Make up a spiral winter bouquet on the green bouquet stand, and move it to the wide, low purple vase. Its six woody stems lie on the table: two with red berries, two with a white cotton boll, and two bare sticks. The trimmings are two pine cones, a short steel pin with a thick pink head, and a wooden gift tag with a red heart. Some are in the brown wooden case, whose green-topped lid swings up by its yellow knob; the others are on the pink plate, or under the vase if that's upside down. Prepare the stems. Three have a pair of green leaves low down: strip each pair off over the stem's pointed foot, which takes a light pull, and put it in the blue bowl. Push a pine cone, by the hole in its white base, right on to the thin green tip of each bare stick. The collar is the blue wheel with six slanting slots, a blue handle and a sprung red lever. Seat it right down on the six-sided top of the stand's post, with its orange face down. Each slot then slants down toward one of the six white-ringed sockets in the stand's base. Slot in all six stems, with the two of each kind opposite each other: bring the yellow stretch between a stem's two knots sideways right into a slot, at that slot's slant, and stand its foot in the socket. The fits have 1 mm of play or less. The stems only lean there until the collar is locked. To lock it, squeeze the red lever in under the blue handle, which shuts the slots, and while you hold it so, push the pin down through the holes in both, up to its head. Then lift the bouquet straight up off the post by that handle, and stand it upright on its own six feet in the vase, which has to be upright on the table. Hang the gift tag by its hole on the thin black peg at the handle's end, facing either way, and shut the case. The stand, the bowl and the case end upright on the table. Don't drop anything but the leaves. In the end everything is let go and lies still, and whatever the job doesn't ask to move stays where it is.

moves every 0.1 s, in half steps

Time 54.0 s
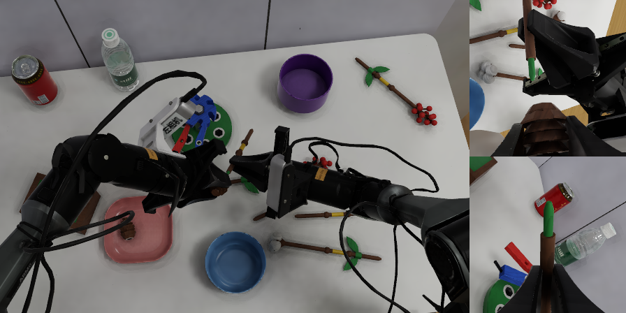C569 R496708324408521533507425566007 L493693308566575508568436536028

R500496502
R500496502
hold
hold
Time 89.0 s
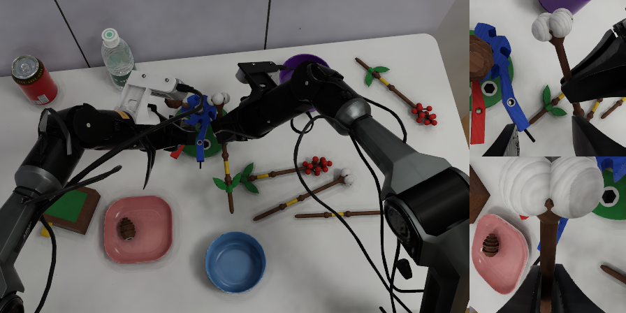C569 R492716339436577495570561538007 L477703336554577532583456465037

R468460551493518527494
R471456553492518529494
R471454553492518529494
R472454547494516530494
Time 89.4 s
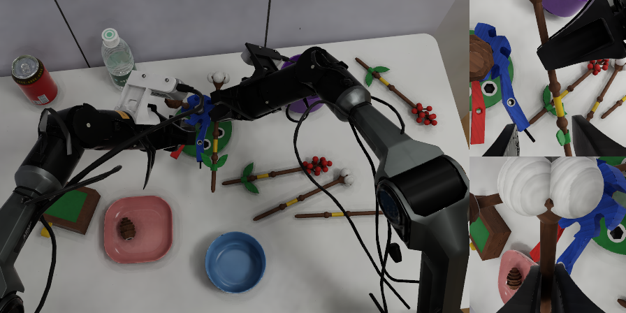C569 R489715350426567500565572523007 L477703336554577532583456465037

R479452540493514527494
R480450534493512527494
R483448528493510525494
R483450522495506524494
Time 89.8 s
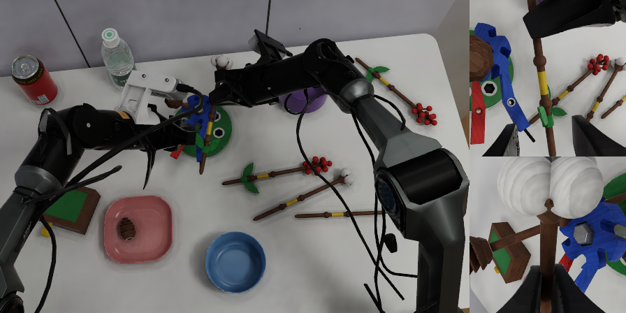C569 R488713357419559505559580513007 L477703336554577532583456465037

R482454512498502520494
R483456506498500518494
R483456506498500518494
R485454506498500518494
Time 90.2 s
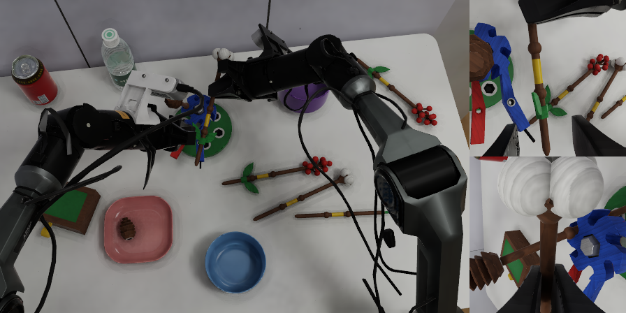C569 R488711360416555505555583509007 L477703336554577532583456465037

R485452506498502518494
R485454504498500516494
R486458500500498514494
R486460496503496512494
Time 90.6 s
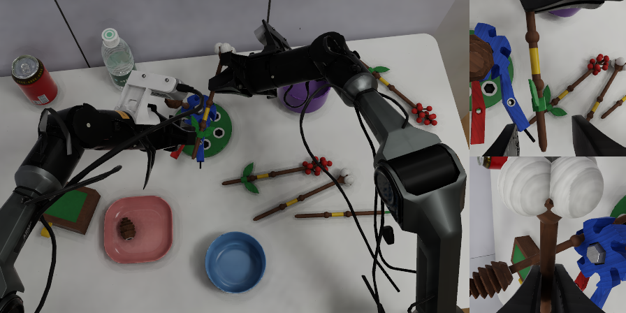C569 R488710362415552506552585506007 L477703336554577532583456465037

R485462492503496510494
R485462492505496509494
R485464492505496509494
R485464492505496509494
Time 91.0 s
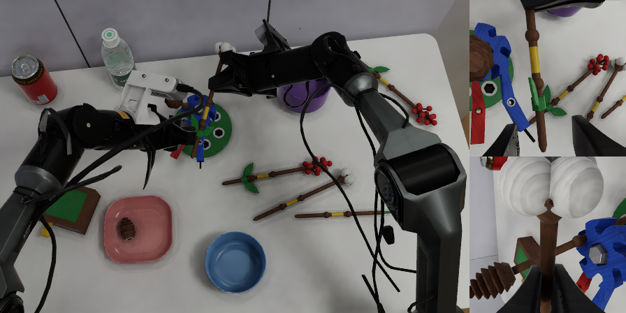C569 R487710362414550506551586505007 L477703336554577532583456465037

R487466492505496507494
R491472493503496504494
R495478495
R495486495
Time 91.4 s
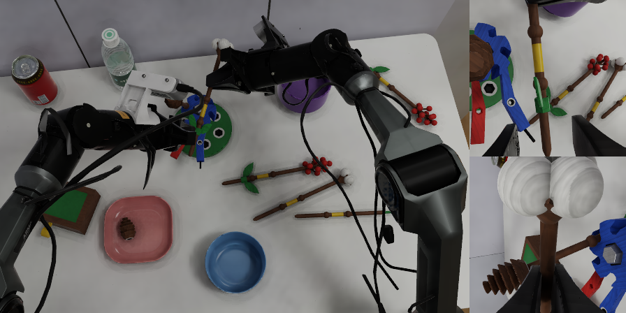C569 R487706362413548506549587507007 L477703336554577532583456465037

R496494498
hold
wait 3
L504508500
L510516503
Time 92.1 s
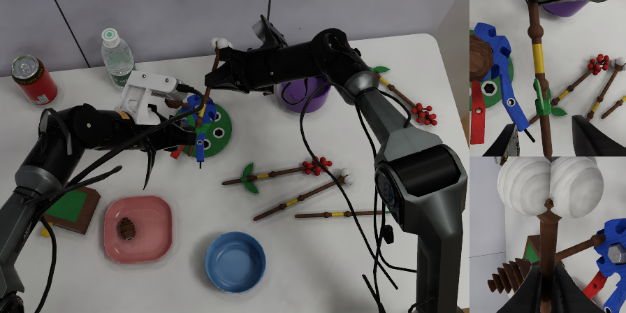C569 R486706361412548506548587507007 L477703336554577533583457465037

L517526506
L523536511
L525544513500500500500
L527548513
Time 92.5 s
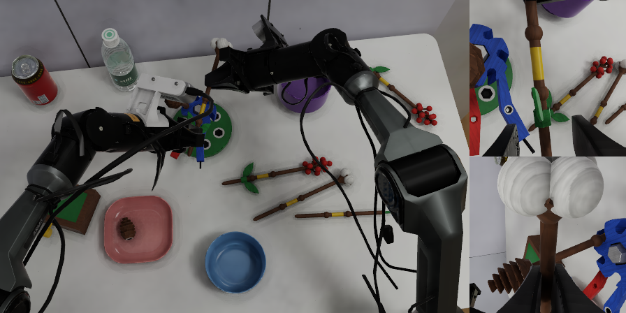C569 R486706361412548506548587507007 L480707337554577533583457465037

L523540511
L519534508
L511524505
L508516503
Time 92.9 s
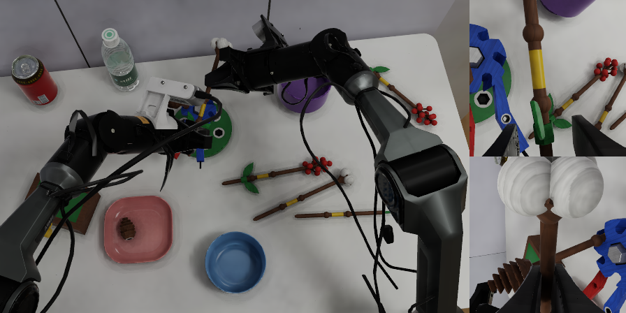C569 R486706361412548506548587507007 L483711338554577534583458464037

L504512502
L504512500
L504512500498500500464
L504510500498500500464
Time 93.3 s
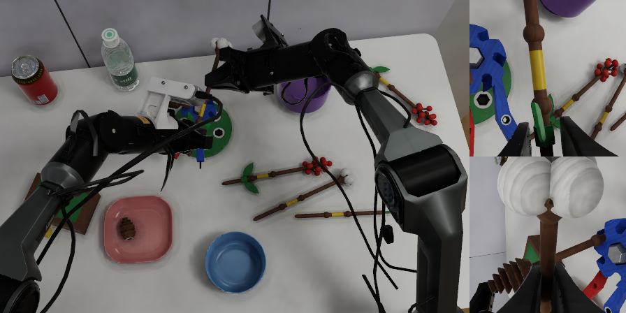C569 R486706361412548506548587507007 L483712338554577534583457464016

L502508500498500500480
L502506500498500500491
L502506500500500500491
L502504500500500500491
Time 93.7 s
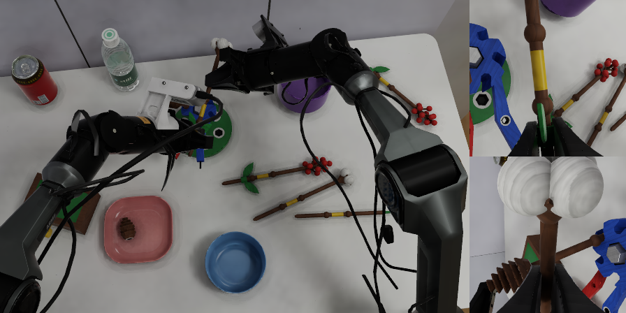C569 R486706361413548506549587507007 L483712338554577534583457465011

hold
hold
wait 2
L497502492
L494504485
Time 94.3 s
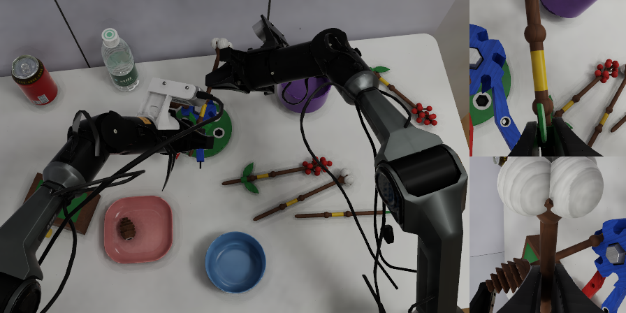C569 R486706361413548506549587508007 L483713339554577534583457465011

L491508471
L487510460
L486512452
R504498502 L488512452
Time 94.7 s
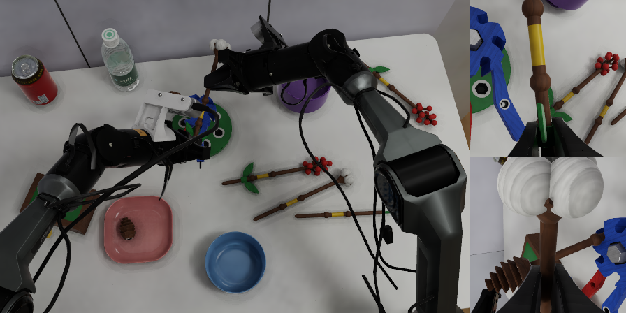C569 R486706361413548505549587508007 L482714334554576535583457465011

R504498502 L490510463
L490508467
L492508469
L492508469
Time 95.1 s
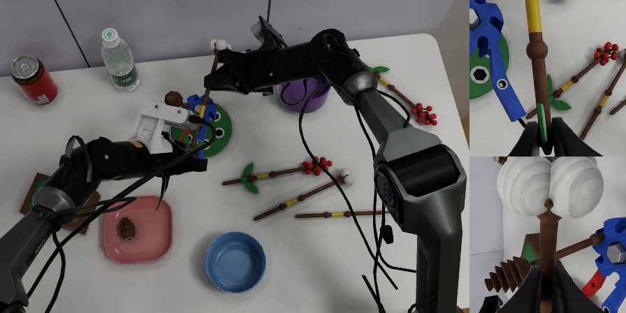C569 R486706361413549505549587508007 L481715330554576535583457465011

L491506471
L493506477
L493506477
L493506477
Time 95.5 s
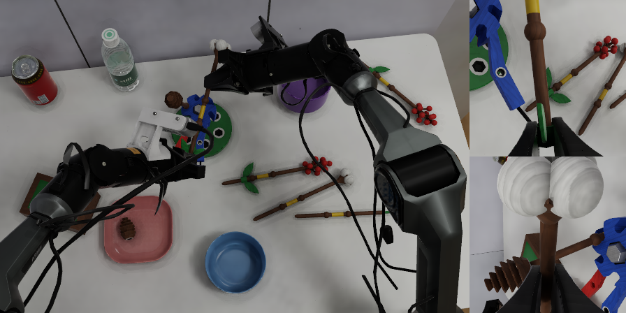C569 R486706361413549505549587508007 L480716327554577535583457465011

L493506475
L494502481
L497494492
L500484500
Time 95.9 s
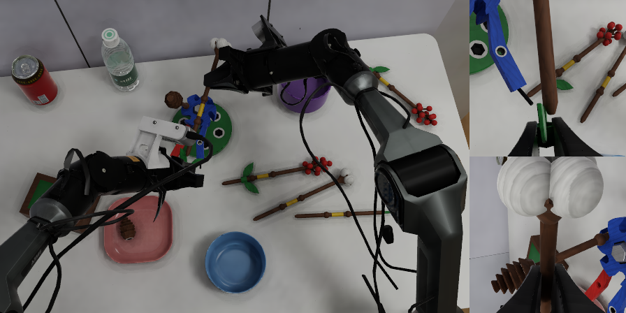C569 R486705361412547506547588505007 L479719324553578532584457466011

R500504498 L500482502
R500504498 L500482502
R500504498 L498482502
R500504498 L498484502
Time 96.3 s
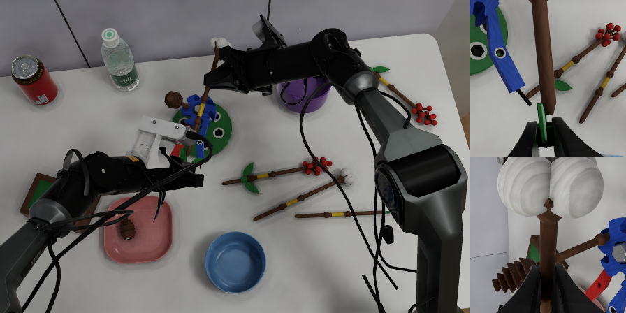C569 R486705361412547506547588506007 L479718324554578533583457465011

R502506500 L500488500
R502508500 L500492500
R502508502 L500496500
R500506502
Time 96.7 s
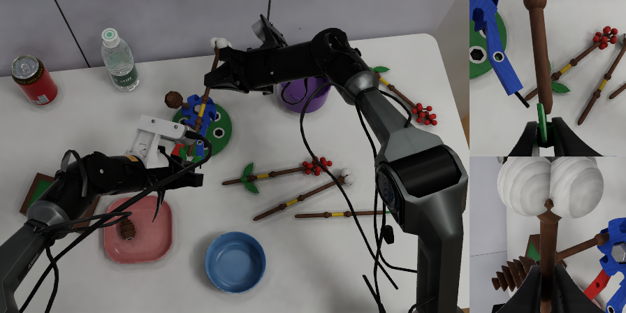C569 R486705361412548506548587508007 L479716324554577534583457465011

R500504502
R500504502
R500504502
R498498504508498497494 L515506490504498502491
R493492505519496496494 L532512482507496505491
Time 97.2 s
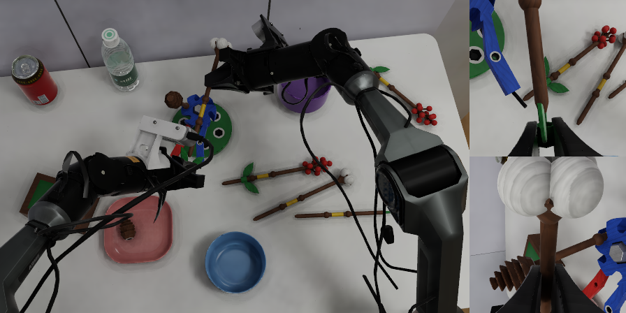C569 R486705361413548506549587509007 L481717323554577534583458464011

R489486507529492493494 L547518463515494508491
R483478504535488492494 L552524454519494506491
R483476504533490494494 L543520459519494506491
R485472504535490494494 L539520456518496502491
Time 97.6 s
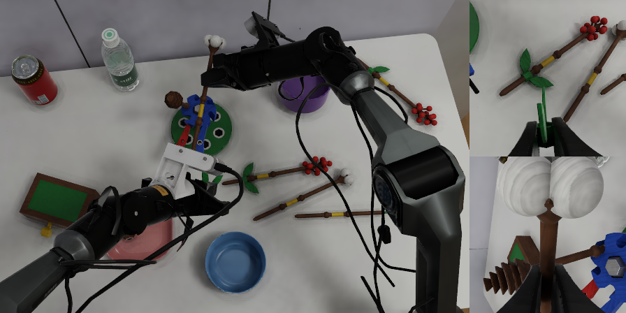C569 R485705362414551507551583523007 L489720316551576540585463462011

R485470506537488494494 L540520450518498500491
R487470507535488494494 L536520450518500500491
R489470507535488494494 L533520444516502498491
R491472509537490494494 L531520439517502496491
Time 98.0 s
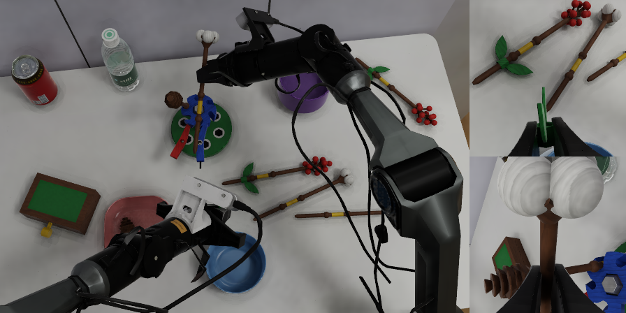C569 R483703363416552511552575542007 L496724306551572547585468457011

R491472511535492494494 L529520443515502496491
R494468515537492492494 L521524440513504495491
R498466518539492493494 L516528435511508495491
R500466518535492494494 L511528441507508495491
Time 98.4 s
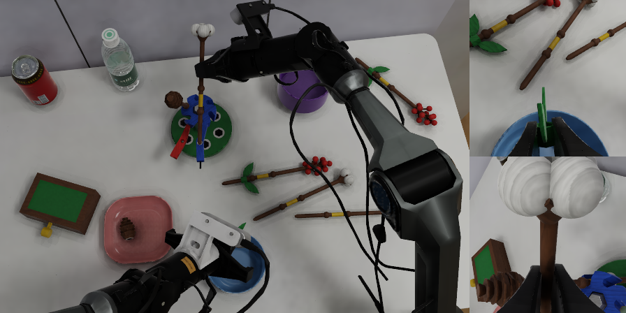C569 R482700365417554516552563557007 L499728295554569549583469453010

R503460523539492493494 L509526445504508497491
R505456527546492489494 L504526448504508497491
R506454531550492488494 L502520466504504498491
R508450533552492486494 L500514484
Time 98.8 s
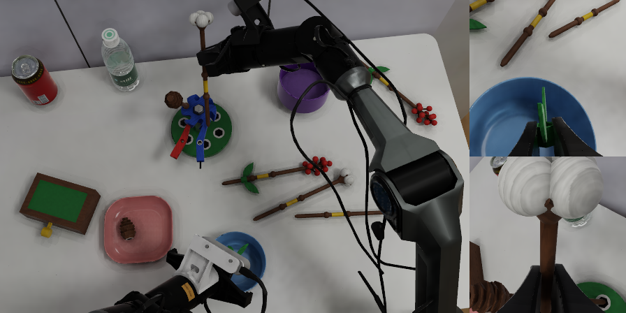C569 R483696370420554524552545572007 L500731287556567548580469449010

R504458533550492484494 L500508496502500500531
R502468531550490484494 L498508498502500500531
R491490525547486481494 L498508498500500500522
R481510520545484479494 L498508498
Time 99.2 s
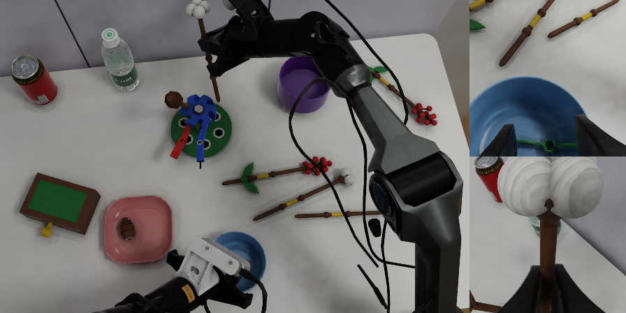C569 R484693374423555532549520585007 L500731287557567548580468450040

R471540511537480476494 L498506498
R465568504529480475494 L500504498
R470568500521482478494
R472570497517482480494 L500494516500498502500
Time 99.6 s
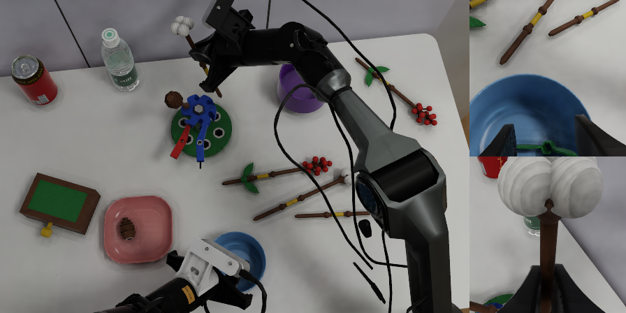C569 R480702374426559532541502591007 L499732287557567548580469449040

R472572495517482480494 L496486530498494502500
R475568493517484480494 L497480538498492500500
R477560493516486484494 L493470556496488500540
R481552494514488486494 L489460571494484497540
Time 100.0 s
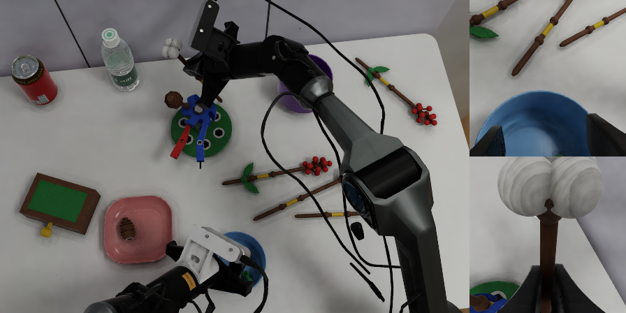C569 R476714372430565529530490595007 L499730293554568550583469453065

R485544494510490487494 L487458571494486497530
R490528497505494493494 L483454573495488495511
R494514499 L479454574494490497500
R496504502 L480454570494492497500
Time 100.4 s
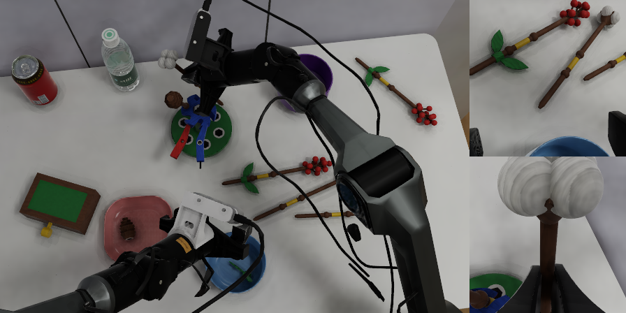C569 R475718371431567528525486596007 L496725305550570551586467461085

R498500502 L476456570494496497500
R496500502 L469460571494496497500
R496500502 L468466567492498497500
L466470568489498493500
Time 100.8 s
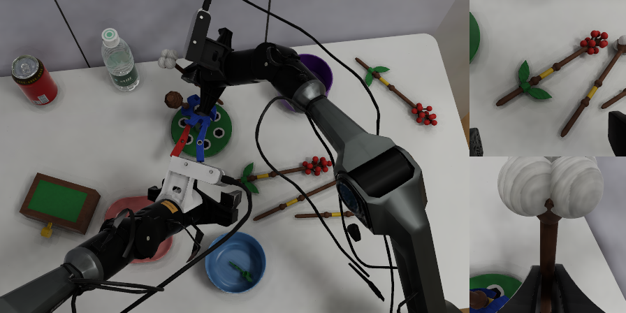C569 R475718372431567528525485596007 L490720317549571551587465465085

L466474568487500490500
L468478563487500488500
L464484564486504486500
L460488566484508482500
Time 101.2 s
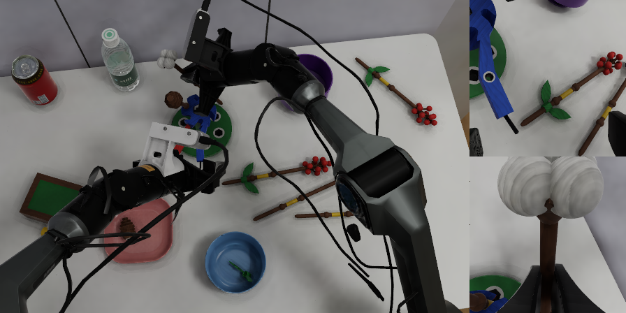C569 R474718372431567529525485596007 L484718328552572546585458469085

L465490558486510482500
L461498556488514478500
L457504553489518475500
L462506546491520475500
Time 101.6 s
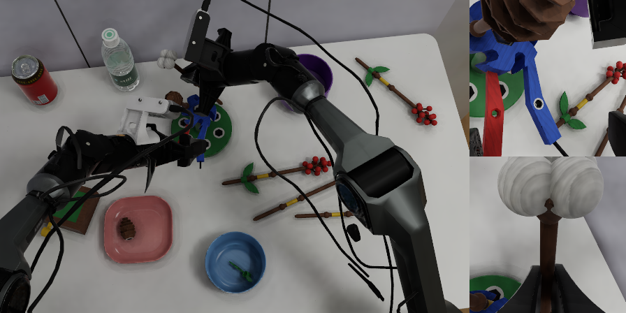C569 R474718372431567529525485596007 L476721337559571538580449469085

L456506545495516471500
L452506547500514470500
L454504545502512470500
L452498545506508470500
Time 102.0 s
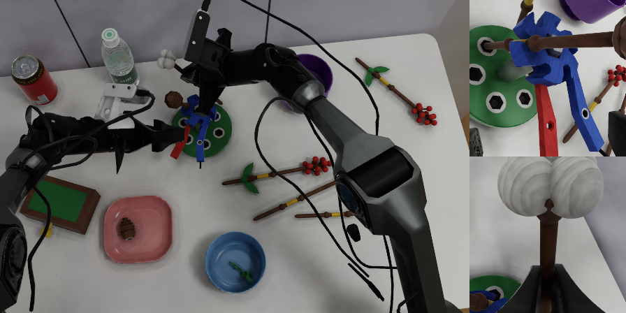C569 R474718372431567529525485596007 L468726345570564531571438467085

L457490541508504471500
L461486536509502473500
L470482531509502477500
L479480524508502481500
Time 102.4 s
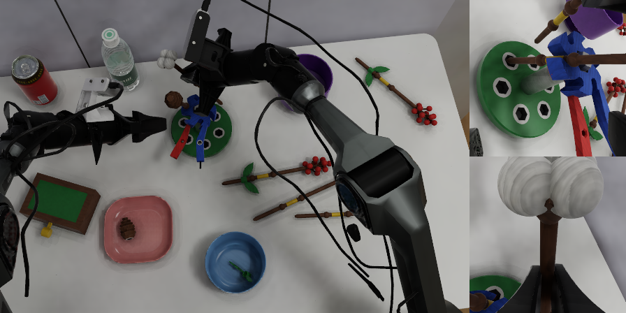C569 R474718372431567529525485596007 L459728351577554533563430466085

L483478520508502485500
L484478518508500485500
L484478516508500487500
L486478514508500487500
